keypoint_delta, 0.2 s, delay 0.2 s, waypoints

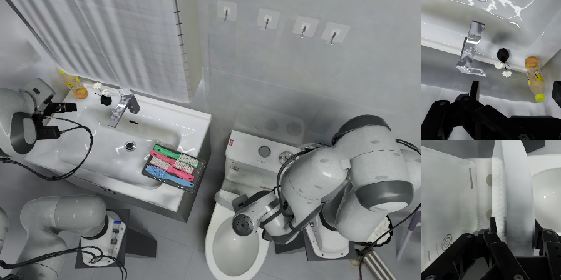R 162 1187 214, 24 93 27, -29 34 -89, 42. L -545 801 513, -1 87 49, -100 1 -3, 88. Camera 1618, -2 90 43, 100 2 0

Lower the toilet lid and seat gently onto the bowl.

R482524452500498499503497508
